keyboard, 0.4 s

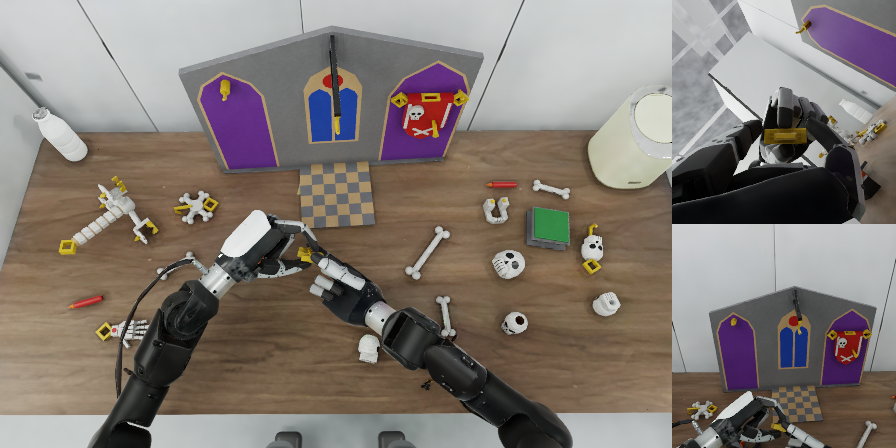R -39 736 278, -76 -53 38, -19 74 65, 42, tips -10 123 180, -7 186 174, -12 129 110, -34 125 105, -51 127 109. L -45 743 274, 89 41 -22, 42 -53 74, 13, tips 51 139 168, 46 174 162, 41 131 105, 62 128 97, 78 128 96. Camera 849, 0 91 41, 100 0 0

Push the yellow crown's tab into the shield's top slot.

R> d32 r17 w5 k3 e6 j7 z7 L> a2 r13 s24 i1 q5 l8 x13
